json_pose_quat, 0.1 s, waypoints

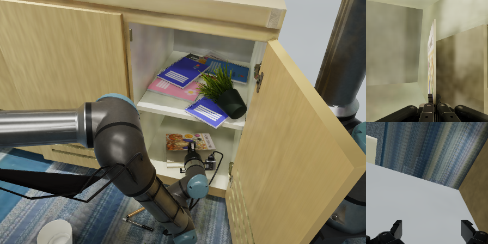R 364 -852 870, 47 -2 -88, 2 100 -1, 88. L 488 -182 189, 95 -6 -31, -31 2 -95, 3. Camera -326 -4 1006, 77 -13 -63, -11 -99 6
{"right": {"position": [0.364, -0.852, 0.870], "rotation": [0.241, 0.010, 0.970, -0.009], "gripper": 0.088}, "left": {"position": [0.488, -0.182, 0.189], "rotation": [0.401, -0.555, 0.589, -0.429], "gripper": 0.003}}

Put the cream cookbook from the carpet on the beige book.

{"left": {"position": [0.490, -0.182, 0.177], "rotation": [0.400, -0.555, 0.590, -0.429], "gripper": 0.000}}
